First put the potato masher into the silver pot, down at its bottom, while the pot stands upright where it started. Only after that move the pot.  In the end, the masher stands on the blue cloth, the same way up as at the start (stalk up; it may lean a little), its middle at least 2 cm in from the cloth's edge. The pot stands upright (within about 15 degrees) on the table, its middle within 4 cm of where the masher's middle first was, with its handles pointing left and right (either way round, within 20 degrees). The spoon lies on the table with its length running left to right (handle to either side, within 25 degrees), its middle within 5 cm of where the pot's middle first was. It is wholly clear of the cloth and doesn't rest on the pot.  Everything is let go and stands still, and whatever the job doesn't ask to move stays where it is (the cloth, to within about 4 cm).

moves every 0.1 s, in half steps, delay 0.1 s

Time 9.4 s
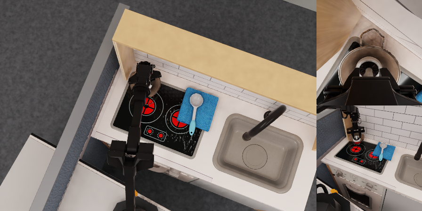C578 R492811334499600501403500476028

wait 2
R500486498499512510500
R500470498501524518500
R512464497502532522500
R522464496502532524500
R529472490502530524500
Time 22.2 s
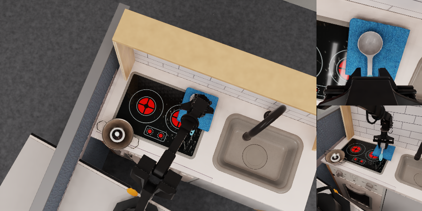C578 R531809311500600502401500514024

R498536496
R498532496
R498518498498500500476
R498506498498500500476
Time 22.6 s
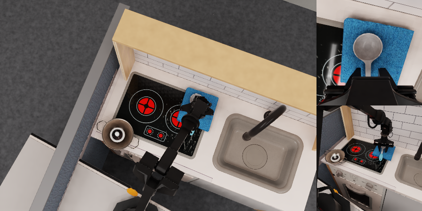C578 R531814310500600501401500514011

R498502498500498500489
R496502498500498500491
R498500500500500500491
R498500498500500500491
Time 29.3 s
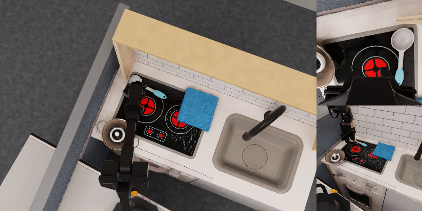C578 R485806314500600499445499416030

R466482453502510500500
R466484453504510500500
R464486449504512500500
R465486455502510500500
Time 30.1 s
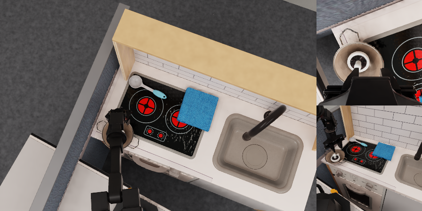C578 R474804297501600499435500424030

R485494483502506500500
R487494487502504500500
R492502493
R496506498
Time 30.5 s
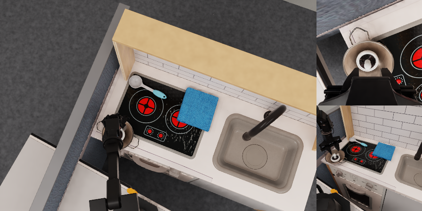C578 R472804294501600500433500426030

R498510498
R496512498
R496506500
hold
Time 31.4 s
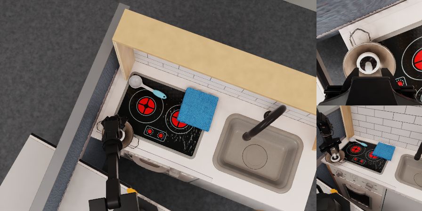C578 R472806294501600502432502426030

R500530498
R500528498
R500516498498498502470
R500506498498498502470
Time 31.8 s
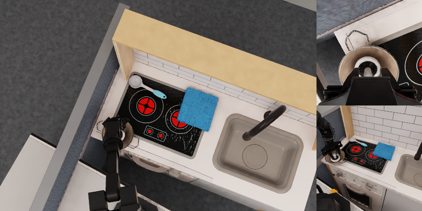C578 R471811294500600501432501427014

R500500498500498500485
R502500498500498500490
R502500500500500500490
R500500500500498500490
R500476500
R500454500
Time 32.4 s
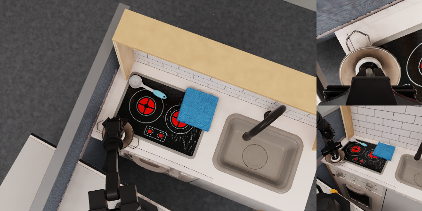C578 R471810293500600499432499427011

R500438506
R499432510
R497456510
R499480508
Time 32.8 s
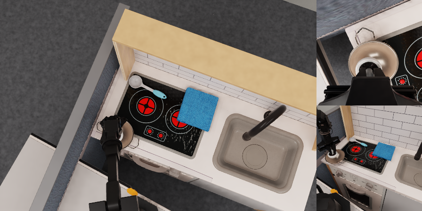C578 R471801293499600499433499426011

R502492504
R502492506
R502492506
R502492504
R502494504
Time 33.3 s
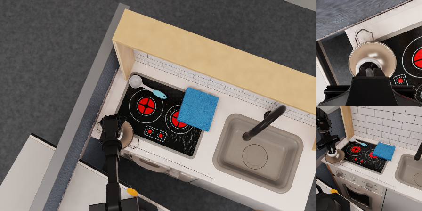C578 R471801293499600499433499426011

R500496504
hold
hold
hold
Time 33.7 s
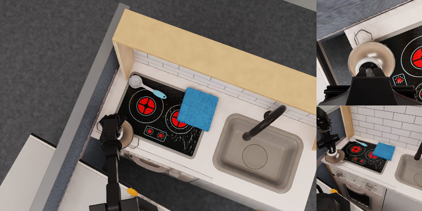C578 R471800294499600500433499426011

R529498510
R559498517
R559498517
R561504517
R567506521
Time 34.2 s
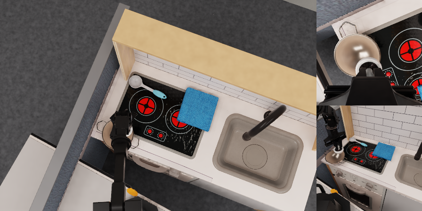C578 R480799297499600502433501426011

R567508519
R567510517
R571512520
R573512520
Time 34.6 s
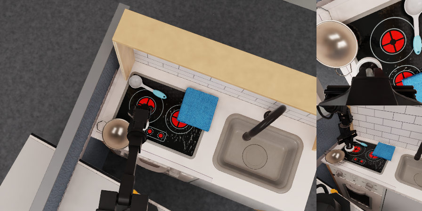C578 R494799302499600502433501426011

R573512520
R573514518
R573514520
R573516518
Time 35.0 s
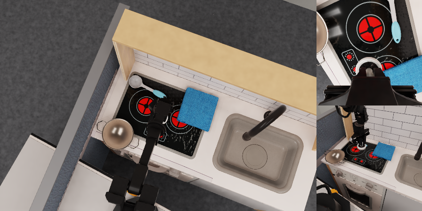C578 R508800307499600502432501426011

R573518518
R569518517
R565520515
R559522515
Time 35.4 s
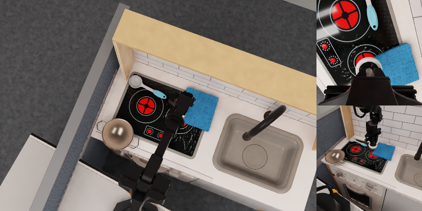C578 R521802311500600502432501427011

R551520512
R528516504
R522516502
R524518504
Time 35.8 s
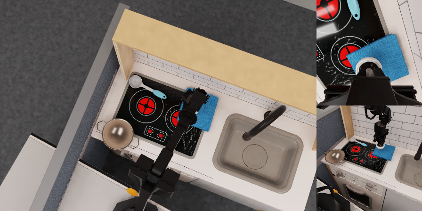C578 R528804314499600502432501427011

R526520504
R520520502
R516516501
R512514499
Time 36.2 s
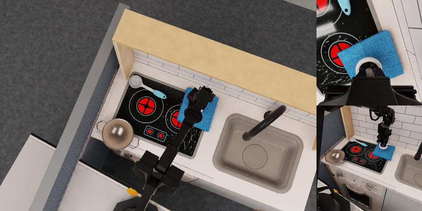C578 R532806315499600502431501427011

R506516498
R502520496
R500522496
R500520496
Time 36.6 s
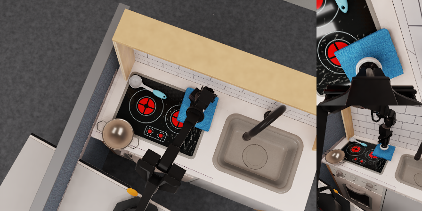C578 R533807315499600501431500427011

R500514496
R500512496
R500510498
R500510498
R500510496
R500510496
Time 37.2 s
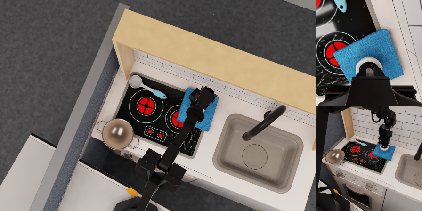C578 R533808315499600501432500427011

R500506496
R500504498
R500504498
hold
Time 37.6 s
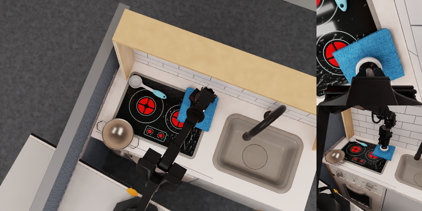C578 R533809315499600501432500427011

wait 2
R500500500500500500526
R500500500500500500526
R500500502500500498519
hold
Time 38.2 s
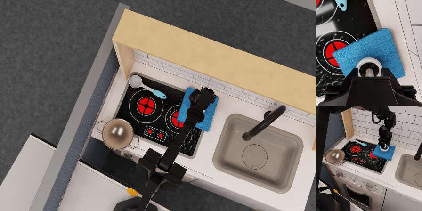C578 R533809315499600501432500427035

hold
hold
hold
R500470500500500500521
R502442500500500500521
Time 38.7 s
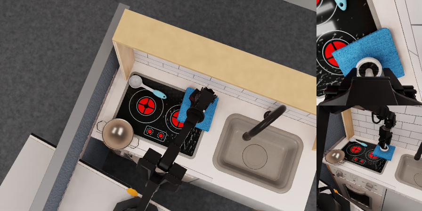C578 R533808314498600499432498426050

R502422504502500500511
R503410508
R504442506
R504476502
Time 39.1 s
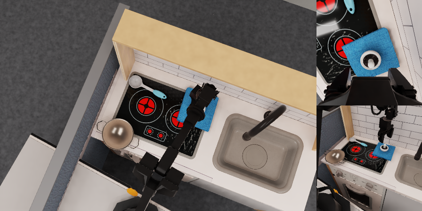C578 R533796315499600500433499426056

R504492500
R504492500
R502492500
R502492502
R502494500
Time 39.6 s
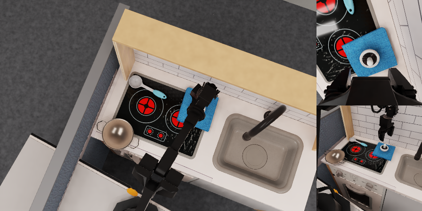C578 R533796315499600500433499426056

R502494500
hold
hold
hold
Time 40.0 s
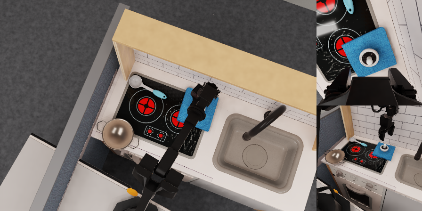C578 R533796315499600500433499426056

hold
hold
hold
hold
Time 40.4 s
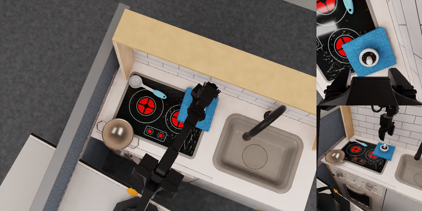C578 R533795315499600500433499426056

hold
hold
hold
hold
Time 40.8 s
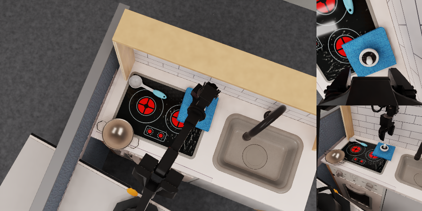C578 R533795315499600500433499426056

hold
hold
hold
hold
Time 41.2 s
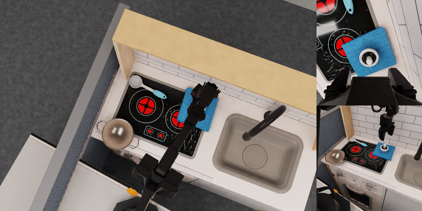C578 R533795315499600500433499426056

done
